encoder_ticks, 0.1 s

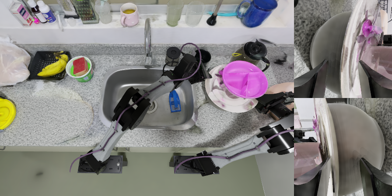R joints -66 134 99 -54 -74 -8, 315 -536 264, 88 38 -28, -18 -27 -95, 44. L joints -44 142 115 2 19 -62, 419 -301 285, 38 -84 -39, -16 -48 87, 44. Camera 3 -2 978, 40 1 -92, 1 -100 -1
1299,3571,3180,1437,1206,1955,44,1546,3668,3360,2076,2268,1347,44

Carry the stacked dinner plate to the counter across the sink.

1310,3548,3176,1454,1210,1951,40,1543,3664,3338,2099,2276,1351,44
